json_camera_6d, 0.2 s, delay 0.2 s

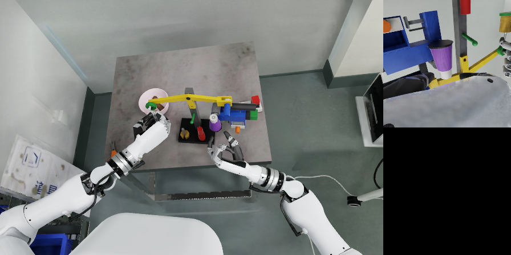R 81 24 827, -35 -84 43, -94 33 -13, 34, tips -39 122 190, -44 175 208, -50 121 152, -70 125 143, -91 130 136. L -122 -33 889, -1 -68 73, 99 -13 -10, 42, tips 21 90 202, 22 167 214, 33 118 159, 55 122 155, 77 127 151. Camera 908, -15 -45 -88
{"right": {"position": [0.081, 0.024, 0.827], "rotation": [0.034, 0.443, 0.896, -0.937, 0.325, -0.125], "gripper": 0.034, "thumb": [-0.039, 0.122, 0.190], "index": [-0.044, 0.175, 0.208], "middle": [-0.050, 0.121, 0.152], "ring": [-0.070, 0.125, 0.143], "little": [-0.091, 0.130, 0.136]}, "left": {"position": [-0.122, -0.033, 0.889], "rotation": [-0.169, -0.722, -0.672, 0.986, -0.133, -0.105], "gripper": 0.042, "thumb": [0.021, 0.090, 0.202], "index": [0.022, 0.167, 0.214], "middle": [0.033, 0.118, 0.159], "ring": [0.055, 0.122, 0.155], "little": [0.077, 0.127, 0.151]}}

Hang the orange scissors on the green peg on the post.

{"right": {"position": [0.098, 0.034, 0.819], "rotation": [-0.226, 0.532, 0.816, -0.940, 0.100, -0.325], "gripper": 0.038, "thumb": [-0.039, 0.122, 0.190], "index": [-0.044, 0.174, 0.208], "middle": [-0.050, 0.121, 0.152], "ring": [-0.070, 0.125, 0.143], "little": [-0.091, 0.130, 0.136]}, "left": {"position": [-0.141, -0.002, 0.880], "rotation": [-0.336, -0.796, -0.504, 0.941, -0.302, -0.151], "gripper": 0.048, "thumb": [0.021, 0.091, 0.202], "index": [0.022, 0.166, 0.214], "middle": [0.033, 0.118, 0.159], "ring": [0.055, 0.122, 0.155], "little": [0.077, 0.127, 0.151]}}
